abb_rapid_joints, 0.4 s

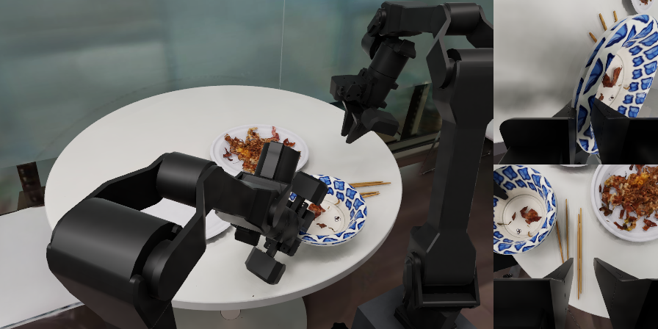R joints -26 108 94 -77 -19 -97, 336 -302 145, 11 31 -94, 95 -32 0, 25. L joints -50 90 43 -4 12 -77, 216 -115 50, 25 -61 -75, 29 -69 66, 7. Camera -172 189 558, 72 -36 -59, -45 -90 0
T_ROB_R: MoveAbsJ [-25.6,108.1,93.5,-77.4,-19.0,-97.2], vmax, fine, tool0;
T_ROB_R: g_MoveTo 24.8;
T_ROB_L: MoveAbsJ [-50.2,89.5,43.1,-3.7,11.6,-77.2], vmax, fine, tool0;
T_ROB_L: g_MoveTo 7.4;

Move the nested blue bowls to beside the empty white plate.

T_ROB_R: g_MoveTo 25.5;
T_ROB_L: MoveAbsJ [-50.2,86.6,46.0,-9.2,11.6,-77.2], vmax, fine, tool0;
T_ROB_L: g_MoveTo 0.0;
